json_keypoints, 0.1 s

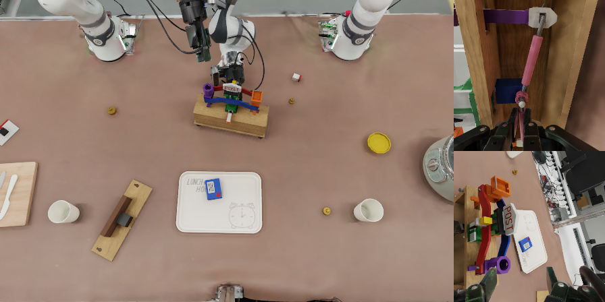R 282 -73 302, 80 20 -56, 60 -23 77, 60. L 339 46 71, 99 13 -11, -10 -5 -99, 8. Camera 852 20 1050, -33 -2 -94, -1 100 -2
{"right": {"points": [185.9, -96.4, 370.0, 258.4, -63.8, 271.7, 305.9, -81.7, 333.0]}, "left": {"points": [220.6, 30.9, 84.4, 337.5, 45.3, 57.5, 340.4, 46.6, 85.2]}}

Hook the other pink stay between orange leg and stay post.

{"right": {"points": [186.1, -96.4, 370.0, 258.5, -63.8, 271.6, 306.2, -81.8, 333.1]}, "left": {"points": [220.6, 30.6, 84.1, 337.9, 45.4, 61.4, 340.0, 46.3, 81.2]}}
